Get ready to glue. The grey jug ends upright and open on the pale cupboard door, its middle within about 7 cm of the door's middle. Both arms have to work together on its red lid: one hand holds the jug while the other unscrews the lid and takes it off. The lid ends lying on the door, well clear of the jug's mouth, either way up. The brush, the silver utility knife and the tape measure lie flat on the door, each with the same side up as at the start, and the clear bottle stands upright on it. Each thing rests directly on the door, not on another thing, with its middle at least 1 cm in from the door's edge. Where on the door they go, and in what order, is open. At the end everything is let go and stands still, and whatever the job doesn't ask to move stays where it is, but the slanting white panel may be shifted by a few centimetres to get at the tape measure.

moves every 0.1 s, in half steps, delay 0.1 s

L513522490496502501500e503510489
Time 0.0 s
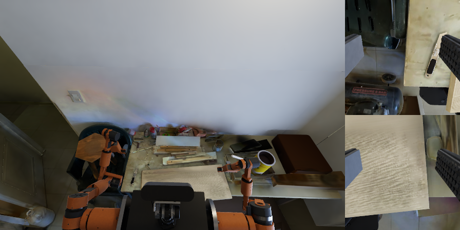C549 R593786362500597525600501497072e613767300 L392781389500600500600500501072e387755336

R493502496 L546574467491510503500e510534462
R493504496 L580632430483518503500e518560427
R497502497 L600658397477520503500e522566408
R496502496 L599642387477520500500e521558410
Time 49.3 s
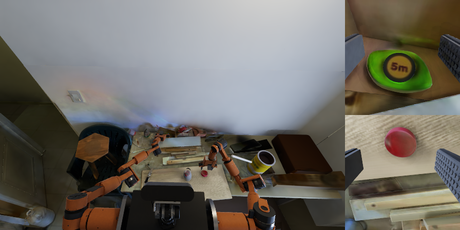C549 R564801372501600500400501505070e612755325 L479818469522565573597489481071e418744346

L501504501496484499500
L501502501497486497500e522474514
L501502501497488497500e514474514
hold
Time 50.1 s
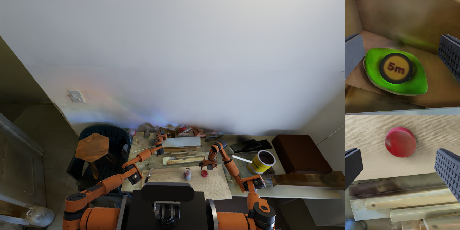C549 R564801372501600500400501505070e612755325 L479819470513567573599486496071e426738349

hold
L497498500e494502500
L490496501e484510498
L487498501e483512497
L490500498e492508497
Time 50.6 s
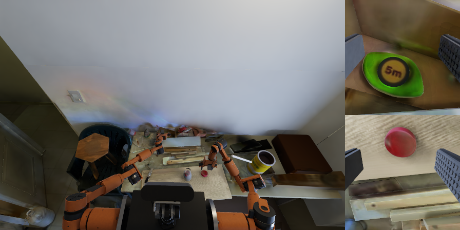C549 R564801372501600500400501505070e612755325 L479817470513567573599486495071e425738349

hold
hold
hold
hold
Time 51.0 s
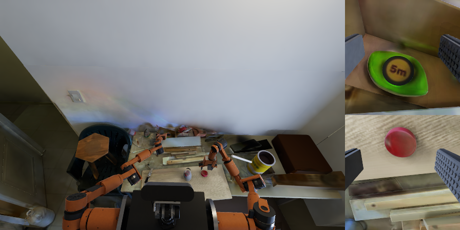C549 R564801372501600500400501505070e612755325 L478817470513567573599486495071e424739349

L499508499
L500514497
L500514497
L500508497
L500508497
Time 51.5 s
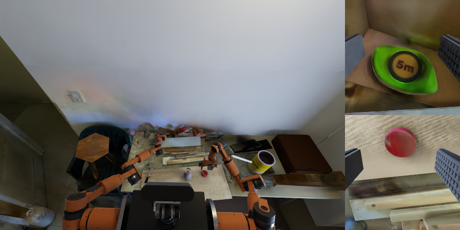C549 R564801372501600500400501505070e612755325 L477820470512567573599486496071e424739349

L499510499e494494508
L499510499e494492508
L496510499
L499508499
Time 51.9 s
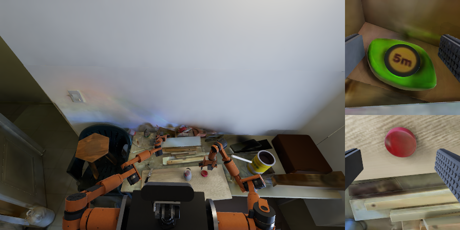C549 R564801372501600500400501505070e612755325 L478822469513567573599486496071e424739349

L500504500
L501502499
L503504497
L506504497
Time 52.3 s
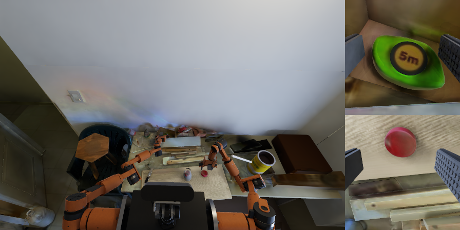C549 R564801372501600500400501505070e612755325 L476823469512567573599486496071e424738349

L504504499
L504504499
L504502499
L503502497
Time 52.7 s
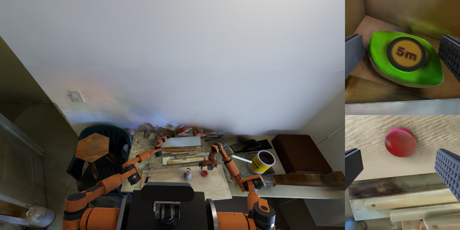C549 R564801372501600500400501505070e612755325 L477824468512568573599486496071e425738349

L500504497
L500504497
L501502499
L501504499
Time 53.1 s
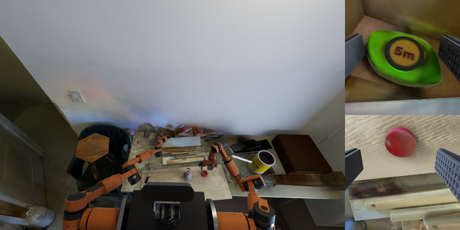C549 R564801372501600500400501505070e612755325 L478824468512567573599486496071e426738349

L500504497
L500504497
L499504499
hold
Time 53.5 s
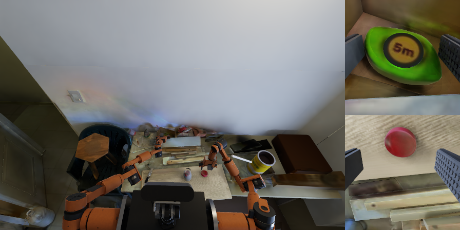C549 R564801372501600500400501505070e612755325 L478825468513567573599486496071e426738349

hold
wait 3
L500502500500500500489
L500500500500500500489
L500500500500500500491
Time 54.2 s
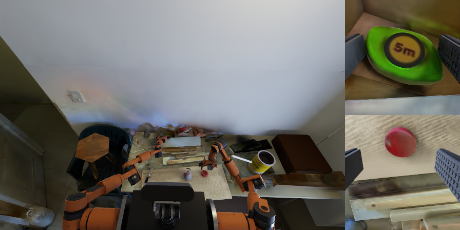C549 R564801372501600500400501505070e612755325 L478825468513567573599486496069e426738349

L499502499500500500492
L500500500500500500492
L500502500500500500492
hold
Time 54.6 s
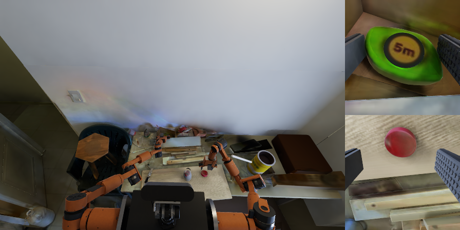C549 R564801372501600500400501505070e612755325 L478825468513567573599486496068e426738349

hold
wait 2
L500492500
L500484500
L499458499
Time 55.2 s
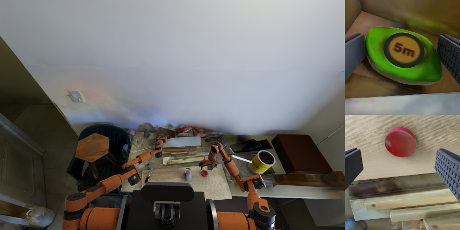C549 R564801372501600500400501505070e612755325 L478825467513567573599486495068e425739349

L499432499
L496432496
L497428497
L500428494
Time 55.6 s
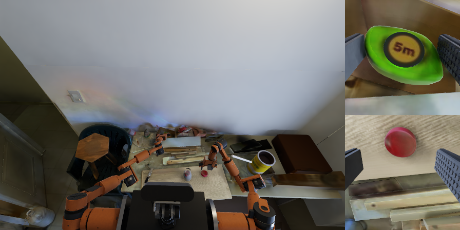C549 R564801372501600500400501505070e612755325 L479811466513568572599486496068e418743348

L499428493
L500424489
L500428486
L500462492
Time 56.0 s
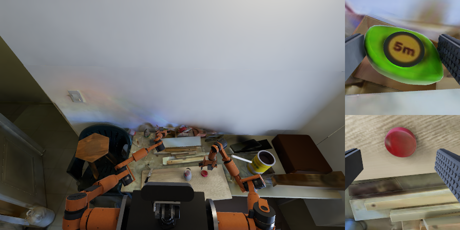C549 R564801372501600500400501505070e612755325 L479796464513568572599485496068e413743349

L499492499
hold
hold
hold
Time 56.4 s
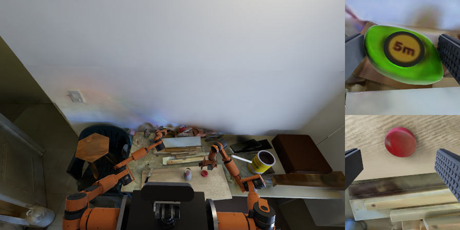C549 R564801372501600500400501505070e612755325 L479793463513568572599486496068e412742349

hold
L503502494e499504496
L509514472501506501490e493524482
L518528444503510503490e488548462
L521538415503512503490e482566442
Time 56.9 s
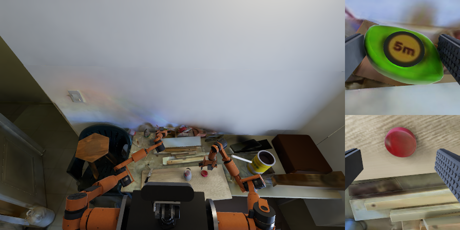C549 R564801372501600500400501505070e612755325 L480793460515567573599486493068e411746346

L522536397503514503490e480576425
L516532384503514500490e477578413
L509528377504512499490e474576402
L499520378503508497490e476568398
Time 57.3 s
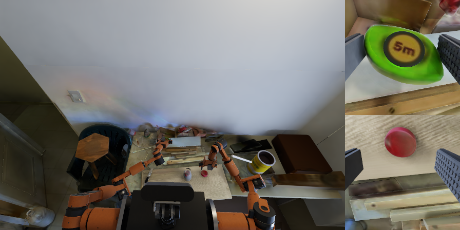C549 R564801372501600500400501505070e612755325 L485799438522565573598488482068e407761331

L489512388501504499490e480556402
L484506406501502499490e481544415
L485500428500502497490e485532431
L489500457e489518457
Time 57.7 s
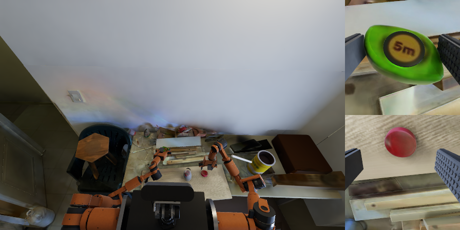C549 R564801372501600500400501505070e612755325 L483801416525563574597487478068e402772312

L495500483e495506483
hold
hold
hold
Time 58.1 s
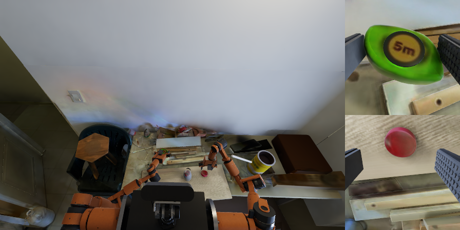C549 R564801372501600500400501505070e612755325 L481801412525563573597486478068e401774306

hold
L497510483e496508479
L484530438497500500490e487522432
L467552386494502500490e476532378
L452558357493502501490e468530344
L445550349491498503490e469516337
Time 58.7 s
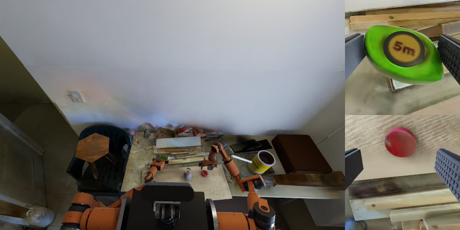C549 R564801372501600500400501505070e612755325 L477807396526564572596486478068e398778291

L449534371491498503490e475502360
L466522416493498501490e483496408
L486510466e493498462
L497502491
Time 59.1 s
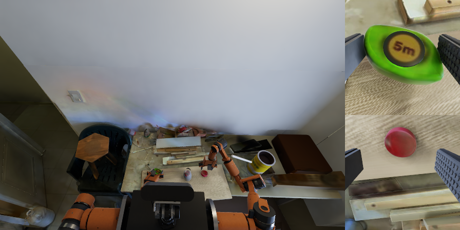C549 R564801372501600500400501505070e612755325 L468813374524568569597487479068e394779266

hold
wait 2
L501516501e493500498
L501544501e487498493
L499550499e486498491
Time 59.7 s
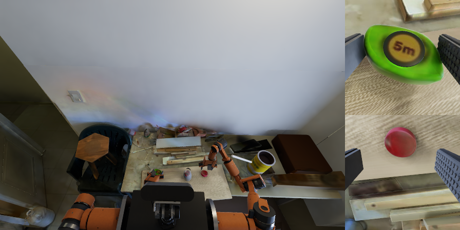C549 R564801372501600500400501505070e612755325 L469816373525568569597486479068e393779265

L497528497e492498494
L499506499
hold
hold
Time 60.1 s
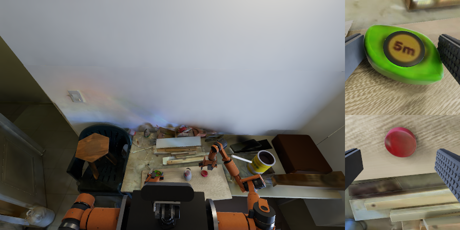C549 R564801372501600500400501505070e612755325 L468821373524568569597486480068e392779264

hold
L500500500500500500514
L500500500500500500505
hold
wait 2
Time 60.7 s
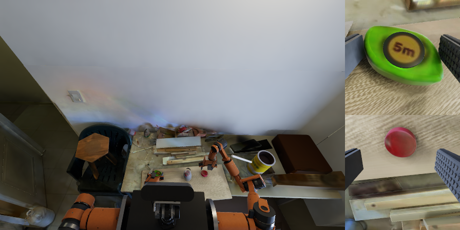C549 R564801372501600500400501505070e612755325 L468821373524568569597486480070e392779264

hold
L500492500
L500484500
L504466513
L508450526e541502510
L514444534e551502518
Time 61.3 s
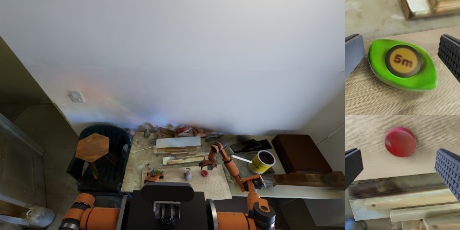C549 R564801372501600500400501505070e612755325 L468815375524568569597487479070e394779266

L516442540
L510468524
L503492506
hold
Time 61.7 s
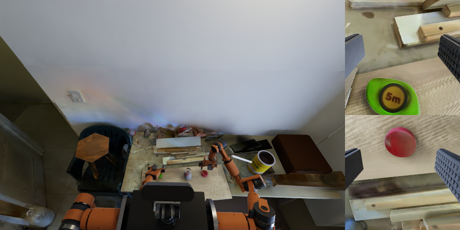C549 R564801372501600500400501505070e612755325 L471805382524567570597486480070e402780272

hold
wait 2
L496504518501500501500e497500511
L481512569507498507500e500500540
L459518630513496513500e502498574
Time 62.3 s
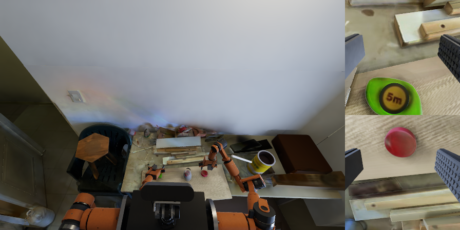C549 R564801372501600500400501505070e612755325 L470807385523567570597488480070e402779275

L436516677515492516500e503490603
L413512703514490514500e506482620
L393496716513486510500e507472627
L387484702510482504500e508464623
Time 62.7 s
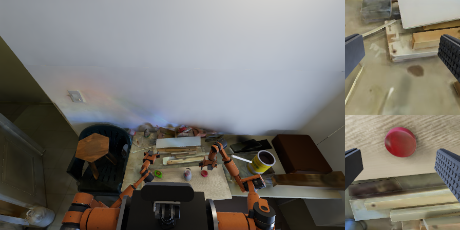C549 R564801372501600500400501505070e612755325 L453812423511562577599500485070e402777295

L396476671507484499500e509460606
L418476628506488497500e506466581
L450482574503492497500e505478548
L483490528e503490520
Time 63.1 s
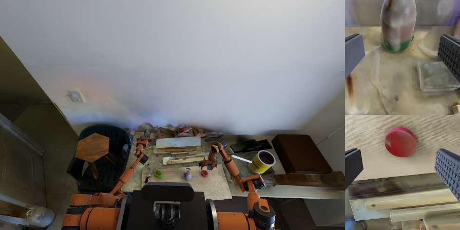C549 R564801372501600500400501505070e612755325 L433808455503558581600501496070e403770315

L500496506
L500500500
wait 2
L501502507e501498504
L503512523e503492517
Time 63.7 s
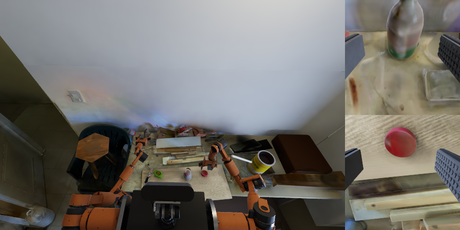C549 R564801372501600500400501505070e612755325 L432808457503558581600501496070e404769317

L502524537503498500500e504484530
L504528550e507476541
L506532552e508470548
L505530551e508466551
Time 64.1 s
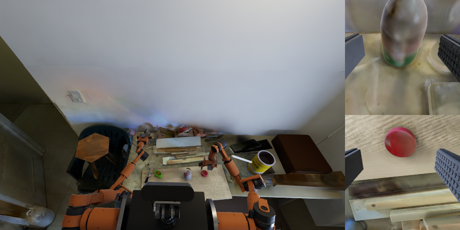C549 R564801372501600500400501505070e612755325 L433814465502558582600500497070e405765324

L502530542e508468545
L502524531499502501500e507474535
L501516516e504484521
L500502508e500494508
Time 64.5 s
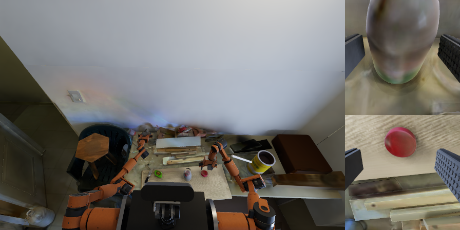C549 R564801372501600500400501505070e612755325 L434820472502558581600501497070e406760332

hold
hold
hold
hold
L500500500499500499460
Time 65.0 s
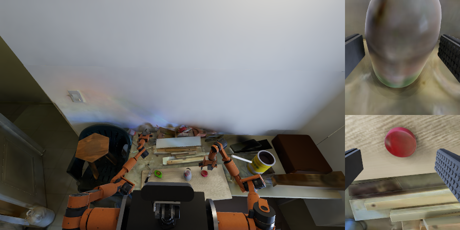C549 R564801372501600500400501505070e612755325 L434820473502558581600501497070e406759333

L500500500499500499460
L500500500500500500460
L500502500500500500460
L500500500500500500460
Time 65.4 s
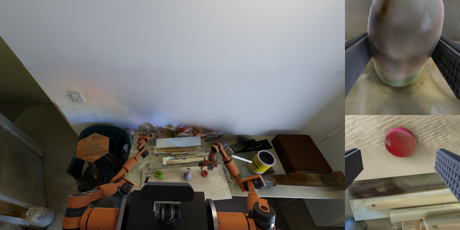C549 R564801372501600500400501505070e612755325 L434820473503558581600500496055e406759333

L499500499500500500460
hold
hold
hold
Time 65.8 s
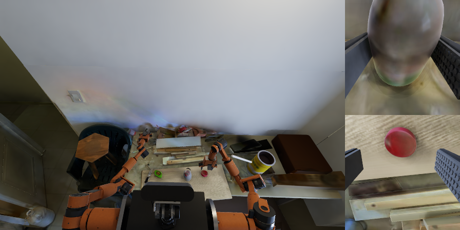C549 R564801372501600500400501505070e612755325 L434819473503558581600500496055e406759333

hold
L500488500
L500476500
L500462497
L500450494
L500448483
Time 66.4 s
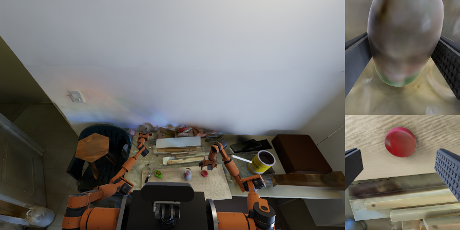C549 R564801372501600500400501505070e612755325 L435813473503558581600500496055e404759332

L499448473e466512488
L499472482e472506494
L497494494
hold
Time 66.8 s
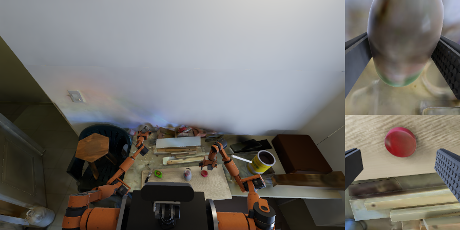C549 R564801372501600500400501505070e612755325 L434804470503558581600500496055e400761331

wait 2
L506496497501502501490e496502499
L521486490503510503490e487504496
L543476475503518503490e475510488
L567470454504526504490e465514481
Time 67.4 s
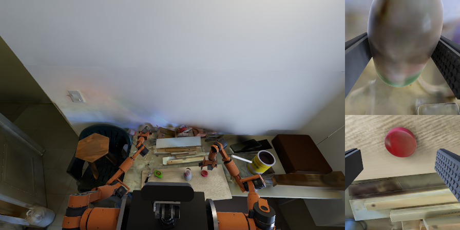C549 R564801372501600500400501505070e612755325 L438802468507557582600501491055e398762330

L590468429506536506490e454516475
L607472401504542504490e447516471
L620478371501548504490e447516468
L628488342499554504490e445514467
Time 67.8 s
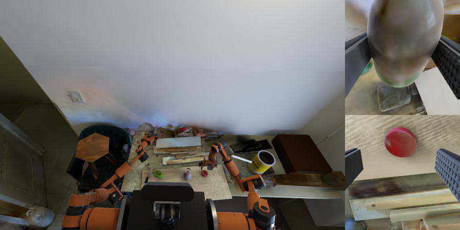C549 R564801372501600500400501505070e612755325 L459794451528555579593506463055e388764325

L625492316497554503490e444510465
L613496295494554500490e444508465
L592496293493552498490e447506465
L573494303492548497490e457504470
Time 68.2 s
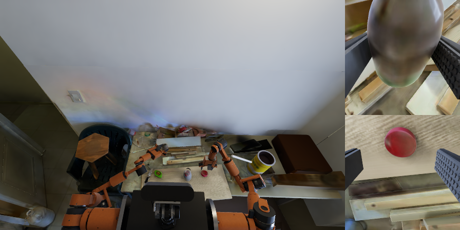C549 R564801372501600500400501505070e612755325 L483792416553556563573506432055e378767319

L554492327492542497490e466502474
L533490367493530498490e475500483
L518496421496516499490e485500490
L506498472499506499490e493500496
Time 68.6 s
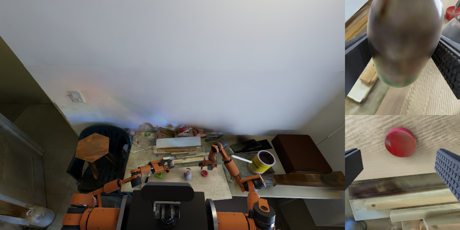C549 R564801372501600500400501505071e612755325 L496790377571558539548500412055e370767313

L500500494
hold
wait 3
L503528503e499504493
L506592506e498512469
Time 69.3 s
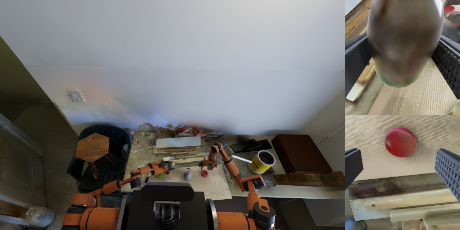C549 R564801372501600500400501505071e612755325 L497791375572558538547500412055e369768312

L500638500e498518452
L493620493e496514459
L497552494e499506482
L499508499
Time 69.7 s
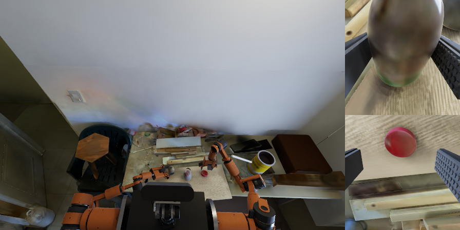C549 R564801372501600500400501505071e612755325 L496814374572558538547500412055e368770305

hold
hold
hold
hold
L500500500500500500519
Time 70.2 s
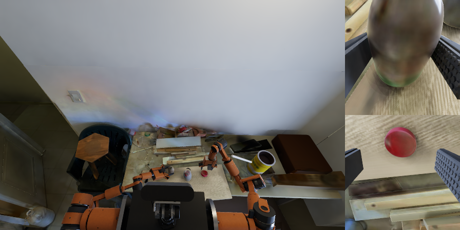C549 R564801372501600500400501505071e612755325 L496814374572558538547500412055e368770305

L500500500500500500519
L500502500500500500518
L500500500500500500507
hold
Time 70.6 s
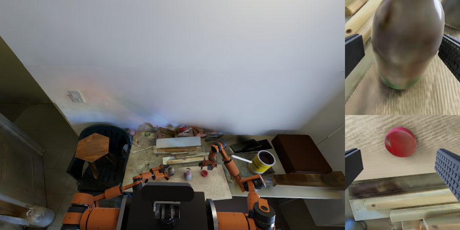C549 R564801372501600500400501505071e612755325 L496814375572558538547500412071e368770305

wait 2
L500488500
L500476500
L500458500
L500444500e523512486
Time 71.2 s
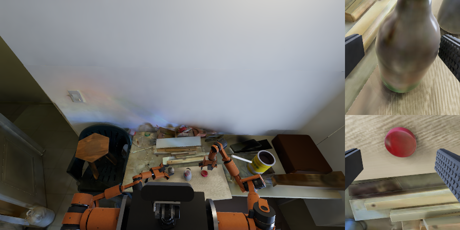C549 R564801372501600500400501505071e612755325 L496809375572558538547500412071e369770305

L500440500e530516482
L501440499
L501440499
L500438500e525504506
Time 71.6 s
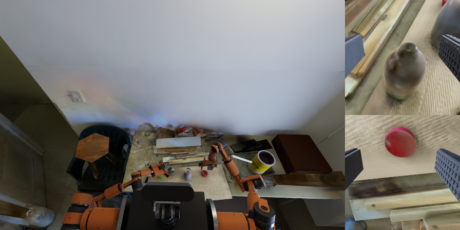C549 R564801372501600500400501505071e612755325 L496797375572558538547500412071e372771304

L500466500e523508495
L500492500
hold
hold
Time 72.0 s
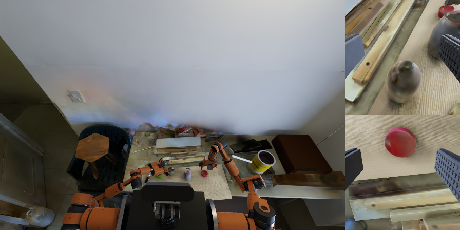C549 R564801372501600500400501505071e612755325 L496790375572557538547500412071e375772305

hold
hold
hold
hold
